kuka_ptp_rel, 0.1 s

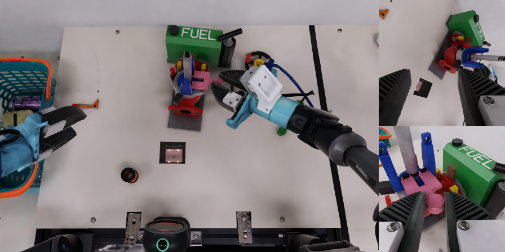R joints 5 96 -41 -67 -45 38, 386 -85 132, 58 72 -37, 78 -62 1, 21. L joints 23 56 -42 -51 62 5, 258 219 208, 61 -48 -63, 33 -57 75, 57. Camera 106 -15 709, 28 1 -96, 0 -100 -1

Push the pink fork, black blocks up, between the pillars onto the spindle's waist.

R: PTP_REL {A1 0.28, A2 -0.03, A3 -0.02, A4 0.25, A5 0.20, A6 -0.06}
R: GRIP(0.0)
L: GRIP(58.2)
